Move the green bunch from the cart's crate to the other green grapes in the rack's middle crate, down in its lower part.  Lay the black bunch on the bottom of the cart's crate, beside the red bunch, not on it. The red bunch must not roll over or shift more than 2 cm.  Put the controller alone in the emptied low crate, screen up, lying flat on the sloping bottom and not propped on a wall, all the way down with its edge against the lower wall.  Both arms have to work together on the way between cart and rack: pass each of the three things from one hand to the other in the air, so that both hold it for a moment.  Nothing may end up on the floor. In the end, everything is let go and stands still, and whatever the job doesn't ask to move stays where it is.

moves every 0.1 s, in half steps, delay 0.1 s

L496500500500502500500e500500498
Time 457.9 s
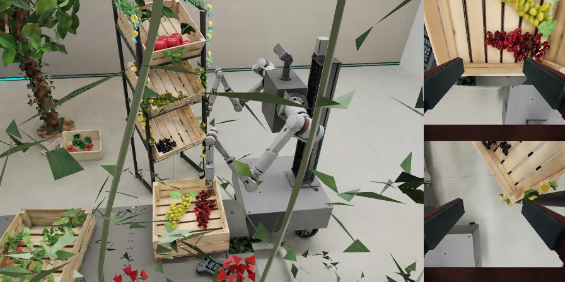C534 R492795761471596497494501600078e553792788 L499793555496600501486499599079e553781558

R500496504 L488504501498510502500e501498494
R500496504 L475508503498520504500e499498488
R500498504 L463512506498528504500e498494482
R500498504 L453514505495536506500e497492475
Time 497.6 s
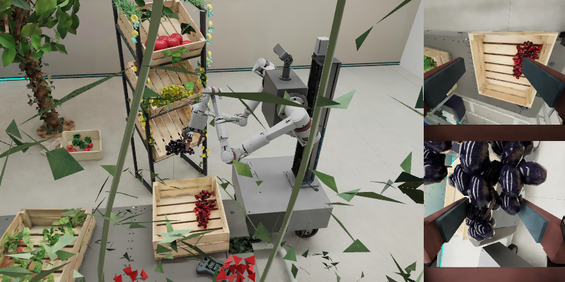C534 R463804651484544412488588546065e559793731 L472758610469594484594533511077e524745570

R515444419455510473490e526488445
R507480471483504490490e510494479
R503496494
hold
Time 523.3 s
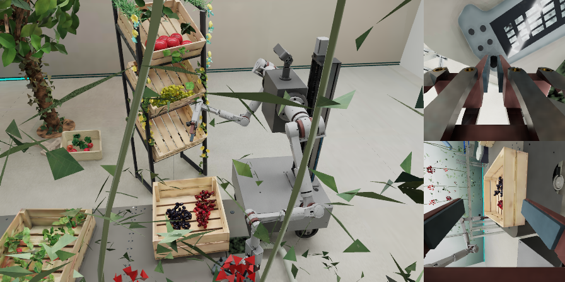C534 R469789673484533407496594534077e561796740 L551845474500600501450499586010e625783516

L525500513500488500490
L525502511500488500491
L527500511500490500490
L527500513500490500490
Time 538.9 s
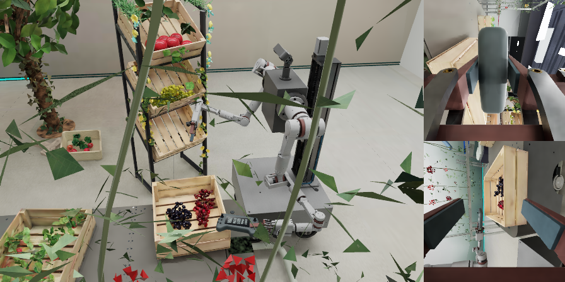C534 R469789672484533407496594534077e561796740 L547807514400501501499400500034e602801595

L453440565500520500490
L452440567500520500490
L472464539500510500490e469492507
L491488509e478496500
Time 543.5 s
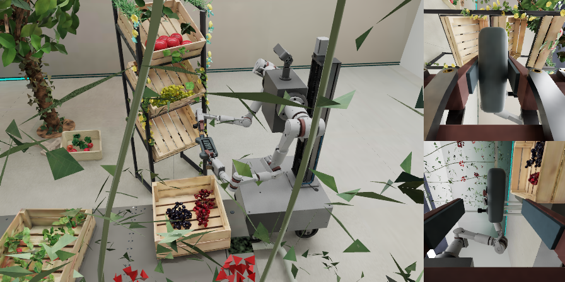C534 R488780667509502400500600502077e564797737 L495781624457501590500400501034e595799603

R503500470
R503500472
R504498478e505504507
R504500480e505506513
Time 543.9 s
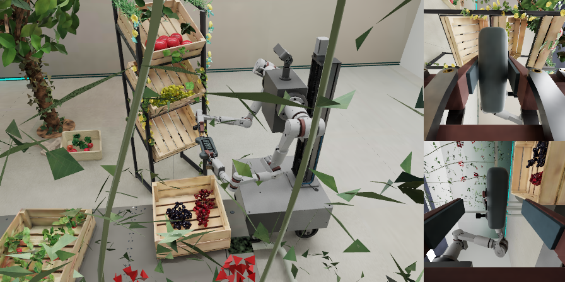C534 R489779661510501400499600501077e565797736 L495781624457501590500400501034e595799603

R504504482
R502502482
R502500484
R502500486
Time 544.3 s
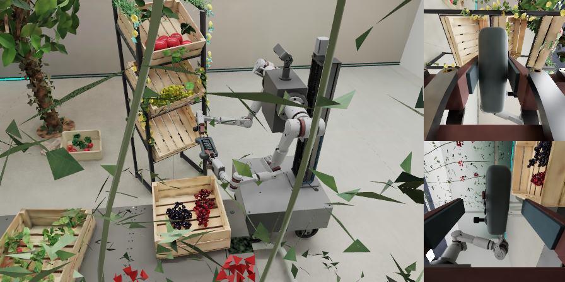C534 R489780658510502400500600502077e566797736 L495781624457501590500400501034e595799603

R502500486e501504512
R502500486e502506516
R503504490
R503502490
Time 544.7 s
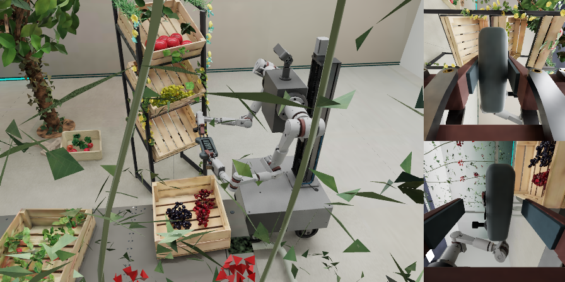C534 R489780655510502400499600502077e566797737 L495781624457501590500400501034e595799603

R501500492
R501500492
R503500492
R503500494e500504516
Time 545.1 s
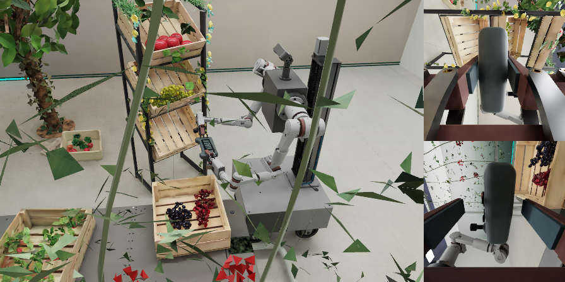C534 R490780653510501400499600501077e566798738 L495781624457501590500400501034e595799603

R501500494e498506520
R500504496
R500502496
R501500494
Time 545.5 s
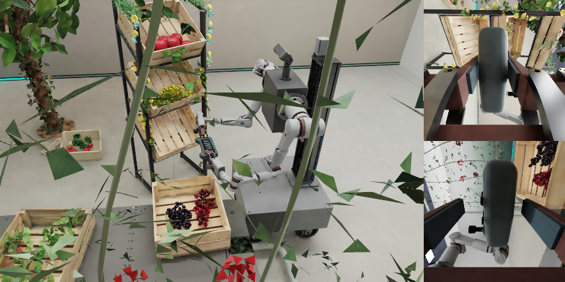C534 R490780652510502400499600502077e566798739 L495781624457501590500400501034e595799603

R501500494
R500500496
R500500496e498504514
R501500494e498504514
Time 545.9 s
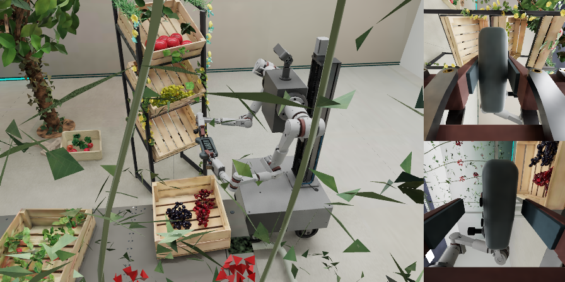C534 R490780651510501400499600501077e566798739 L495781624457501590500400501034e595799603

R502502496
R502500496
R500500496
hold
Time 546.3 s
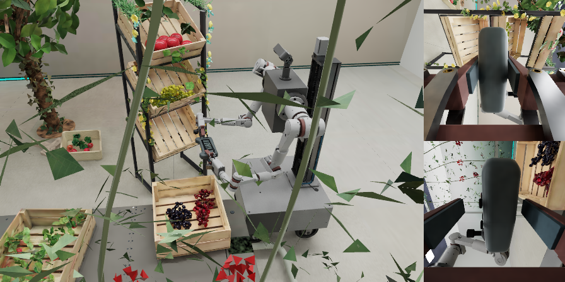C534 R490780650510502400499600502077e566798740 L495781624457501590500400501034e595799603

hold
hold
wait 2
R500502500498500500460
R500502500498500500460
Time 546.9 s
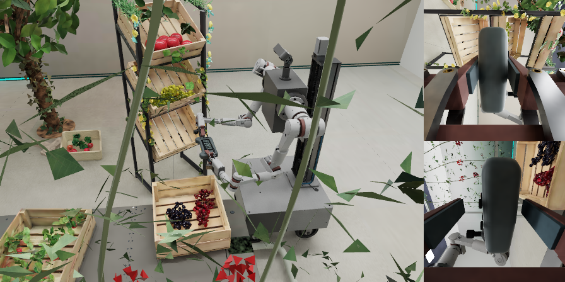C534 R490780650510501400500600501068e566798740 L495781624457501590500400501034e595799603

R500500500500500500460
R500500500500500500460
R500500500500500500466
R500500500500500500467
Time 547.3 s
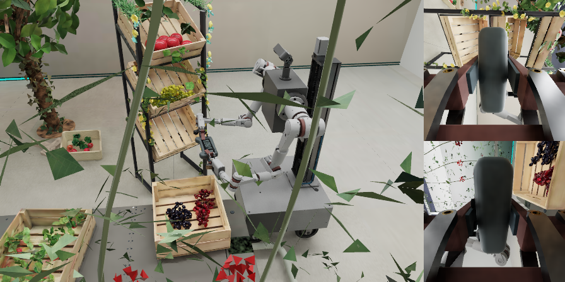C534 R490781650510501400501600502034e566798740 L495780624457501590500400500034e595799603

R500500500500500500467
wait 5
L500500500500500500540
L500500500500500500540
L500500500500500498540
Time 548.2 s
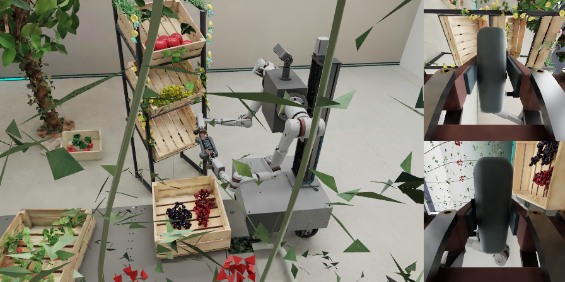C534 R490782650510503401499600503034e566798740 L495780624457500590501400501056e595799603

L500500500500500498521
L500500500500500500506
hold
hold
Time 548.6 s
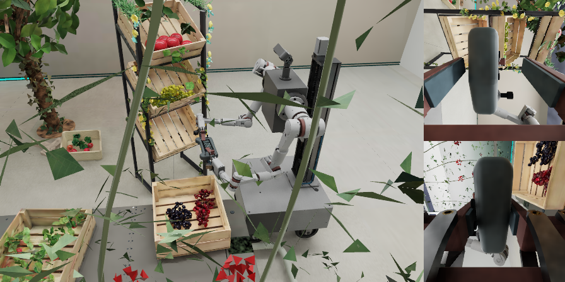C534 R490782650510502401500600502034e566798740 L495780624457500590500400500076e596800600

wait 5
L514504465e509510469
L543504404e530526415
L548502393e533526403
L524502444e520512450
L505502489
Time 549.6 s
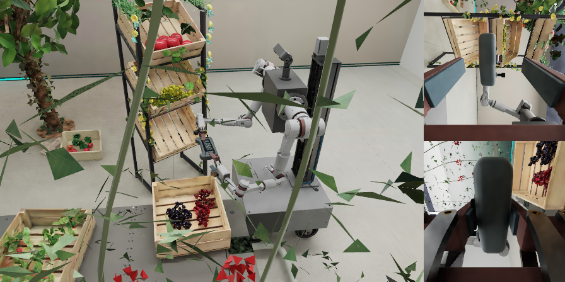C534 R490782650510502401500600502034e566798740 L501780608457500590501400500076e599802590

hold
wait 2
R496502500500502502490e502500498
R482510500504510504490e511502493
R464522502509520507490e522504486
